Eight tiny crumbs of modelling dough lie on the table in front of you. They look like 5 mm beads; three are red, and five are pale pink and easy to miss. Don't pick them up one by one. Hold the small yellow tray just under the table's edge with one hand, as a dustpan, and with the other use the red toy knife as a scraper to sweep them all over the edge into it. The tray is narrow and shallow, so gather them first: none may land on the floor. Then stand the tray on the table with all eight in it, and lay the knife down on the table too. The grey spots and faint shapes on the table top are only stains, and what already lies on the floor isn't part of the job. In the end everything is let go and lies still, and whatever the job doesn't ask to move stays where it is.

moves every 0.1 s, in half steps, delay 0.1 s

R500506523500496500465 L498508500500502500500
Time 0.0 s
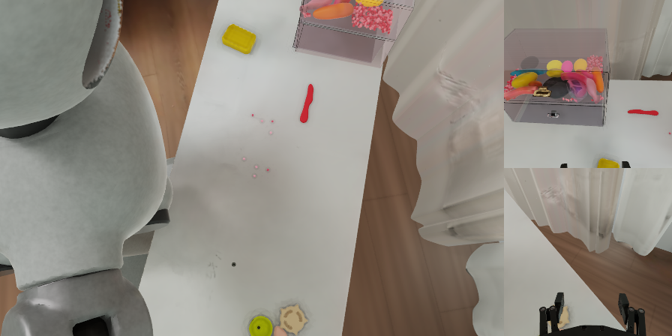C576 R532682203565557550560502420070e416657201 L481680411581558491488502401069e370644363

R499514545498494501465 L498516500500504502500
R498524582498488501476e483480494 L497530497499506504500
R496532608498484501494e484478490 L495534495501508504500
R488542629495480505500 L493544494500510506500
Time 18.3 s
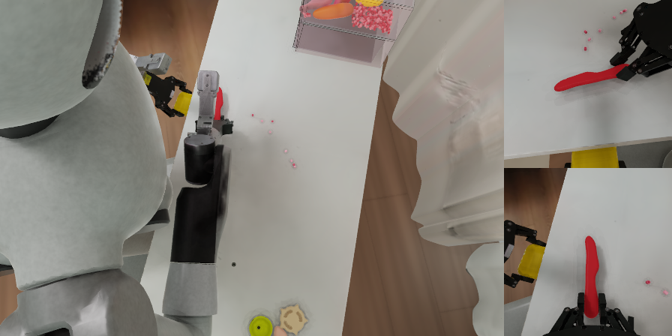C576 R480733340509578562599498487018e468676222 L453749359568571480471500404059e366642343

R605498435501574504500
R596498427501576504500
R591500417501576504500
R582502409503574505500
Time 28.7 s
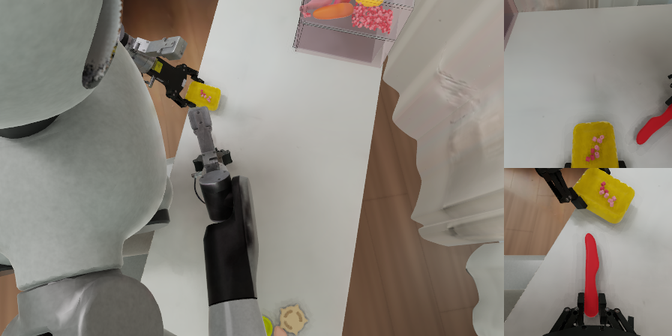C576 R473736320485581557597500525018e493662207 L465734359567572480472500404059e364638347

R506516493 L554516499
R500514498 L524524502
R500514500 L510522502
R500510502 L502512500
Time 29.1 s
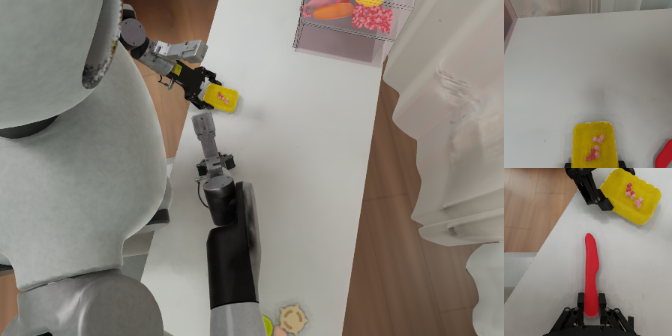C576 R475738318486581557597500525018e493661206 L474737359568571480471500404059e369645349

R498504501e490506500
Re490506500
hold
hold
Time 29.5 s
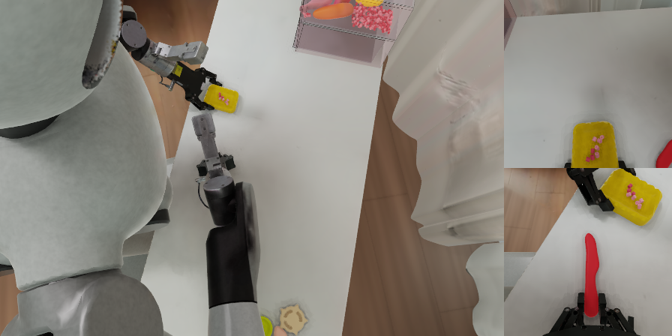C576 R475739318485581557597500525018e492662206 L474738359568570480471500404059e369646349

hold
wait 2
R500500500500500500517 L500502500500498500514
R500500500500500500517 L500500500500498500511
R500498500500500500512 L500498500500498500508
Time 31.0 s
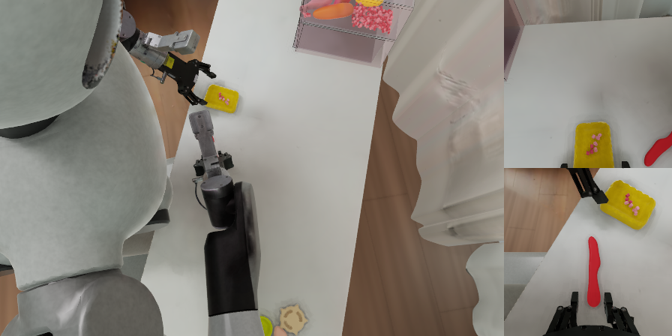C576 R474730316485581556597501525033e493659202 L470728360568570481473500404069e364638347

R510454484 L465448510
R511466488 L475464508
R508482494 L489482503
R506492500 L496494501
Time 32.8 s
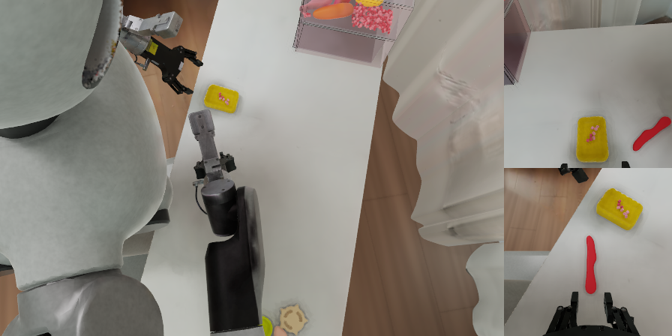C576 R476721313485581557597500525033e494656198 L464718362568571481472500404069e360628346

hold
hold
hold
hold
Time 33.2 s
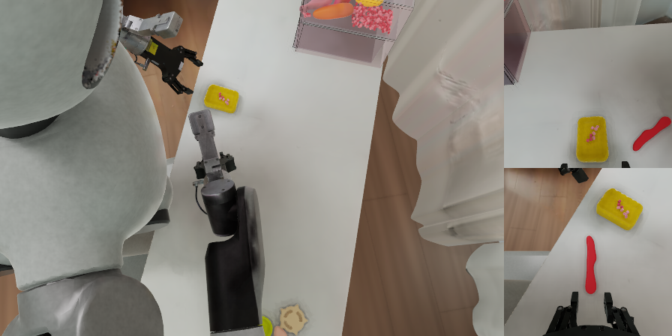C576 R476721313485581557597500525033e494656198 L464718362568571481472500404069e360628346

done
